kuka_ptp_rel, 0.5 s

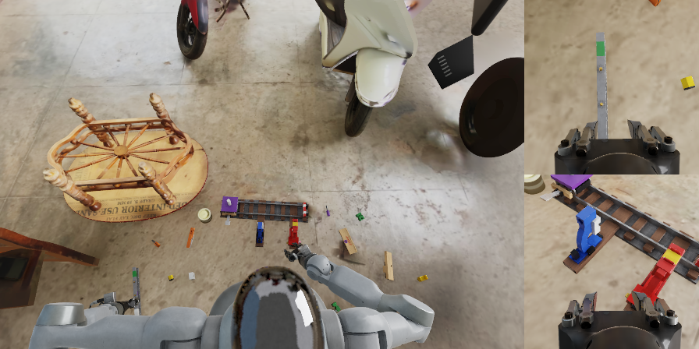R joints -50 41 -30 107 51 -33 22, 364 -105 151, 47 33 -82, 58 -82 0, 50. L joints 35 -2 80 -76 -109 -7 11, 115 654 101, 25 7 -97, 27 -96 0, 43. Camera 46 17 1541, 47 1 -88, 0 -100 -1

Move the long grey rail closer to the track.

R: GRIP(50.3)
L: PTP_REL {A1 1.14, A2 -1.12, A3 0.83, A4 2.73, A5 -1.56, A6 -1.45, A7 1.94}
